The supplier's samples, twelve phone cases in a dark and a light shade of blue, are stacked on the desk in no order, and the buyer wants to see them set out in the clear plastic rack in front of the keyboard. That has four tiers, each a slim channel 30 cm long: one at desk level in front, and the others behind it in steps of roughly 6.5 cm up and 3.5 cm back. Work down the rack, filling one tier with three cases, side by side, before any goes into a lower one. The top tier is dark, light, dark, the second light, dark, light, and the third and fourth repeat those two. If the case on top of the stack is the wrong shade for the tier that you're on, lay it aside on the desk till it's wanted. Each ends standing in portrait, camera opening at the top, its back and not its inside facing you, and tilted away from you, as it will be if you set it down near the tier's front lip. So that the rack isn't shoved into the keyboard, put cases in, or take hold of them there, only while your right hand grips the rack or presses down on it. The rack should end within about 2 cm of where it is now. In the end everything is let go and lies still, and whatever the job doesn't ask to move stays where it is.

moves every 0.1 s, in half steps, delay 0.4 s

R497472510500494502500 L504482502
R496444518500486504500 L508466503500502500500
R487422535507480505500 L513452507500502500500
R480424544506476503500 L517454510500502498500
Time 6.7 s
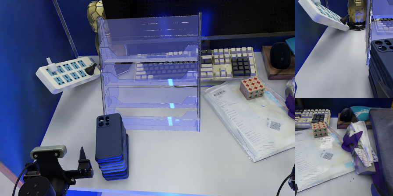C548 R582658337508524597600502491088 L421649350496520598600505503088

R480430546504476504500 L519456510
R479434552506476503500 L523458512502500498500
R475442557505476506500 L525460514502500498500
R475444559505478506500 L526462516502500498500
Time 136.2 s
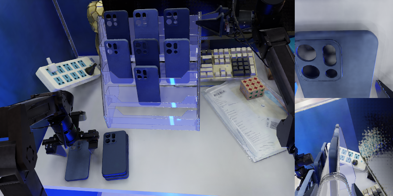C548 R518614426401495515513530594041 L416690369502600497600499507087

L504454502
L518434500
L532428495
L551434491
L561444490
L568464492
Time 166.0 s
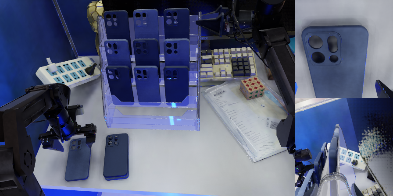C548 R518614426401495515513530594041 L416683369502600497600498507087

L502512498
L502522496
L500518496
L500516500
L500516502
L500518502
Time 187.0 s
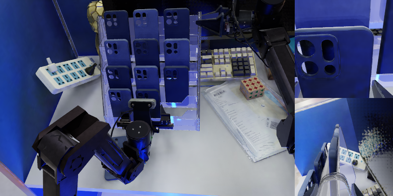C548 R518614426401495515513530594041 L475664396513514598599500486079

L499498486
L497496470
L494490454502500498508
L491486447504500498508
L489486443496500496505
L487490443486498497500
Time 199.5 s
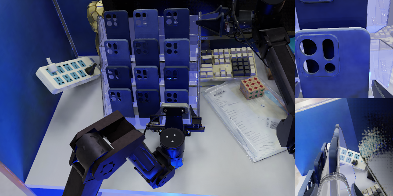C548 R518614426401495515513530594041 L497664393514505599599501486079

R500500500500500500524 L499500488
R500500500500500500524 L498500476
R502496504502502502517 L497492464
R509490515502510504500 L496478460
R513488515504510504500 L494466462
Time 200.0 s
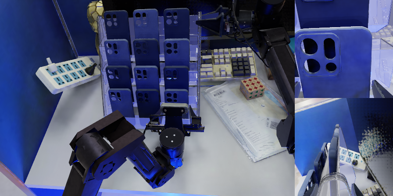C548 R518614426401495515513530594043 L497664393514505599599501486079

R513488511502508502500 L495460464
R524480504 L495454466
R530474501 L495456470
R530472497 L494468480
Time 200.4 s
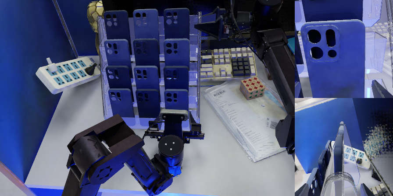C548 R517615425401496512510531595063 L496663386515506599599501485079

R527468493 L495476486
R526470494 L497478488
R523472492 L497476488
R524474494 L497482490
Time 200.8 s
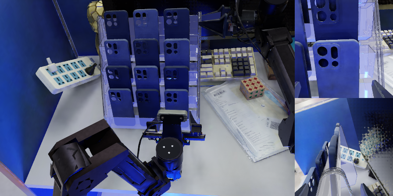C548 R521614426401496514512532594063 L496655380515504599599500485079

R516478495 L497490494
R514480495 L497492494
R513478493 L497490494
R518478494 L497486494
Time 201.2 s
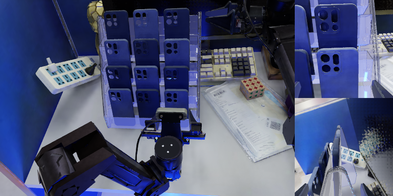C548 R525611425401496514512532594063 L495650378515504599599500485079

R520476494 L497486494
R516480495 L497490494
R508482495 L498494496
R504482496
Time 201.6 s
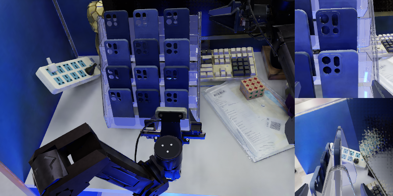C548 R527610425401495514512532594063 L495649378514505599599500485079

R502484496
R502484496
R502484496
R502488496
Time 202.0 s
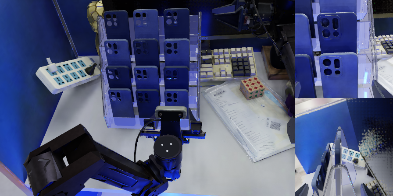C548 R530609425401495514512532594063 L495647377514505599599500485079

R502494498
hold
R500506504
R500506504
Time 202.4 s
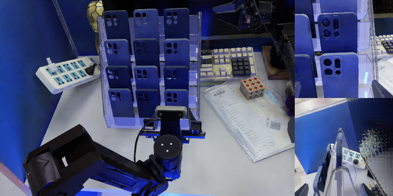C548 R530608424401495514512530595063 L495647377514505599599501486079

R500504502
hold
hold
R500504502
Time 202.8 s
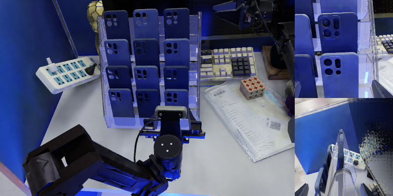C548 R530607424401495514512530595063 L495647377514505599599501486079

hold
hold
hold
hold
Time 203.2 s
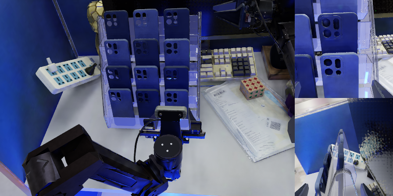C548 R530607424401495514512530595063 L495647377514505599599501486079

hold
hold
hold
hold
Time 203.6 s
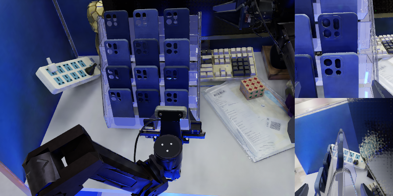C548 R530607424401495514512530595063 L495647377514505599599501486079

hold
hold
hold
hold
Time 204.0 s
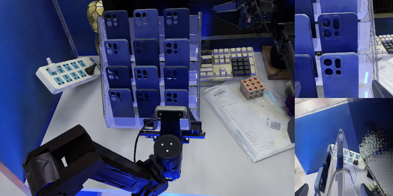C548 R530607424401495515512530595063 L495647377514505599599501486079

hold
hold
hold
hold
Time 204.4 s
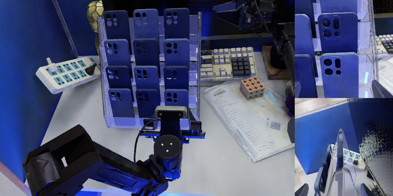C548 R530607424401495515512530595063 L495647377514505599599501486079

done
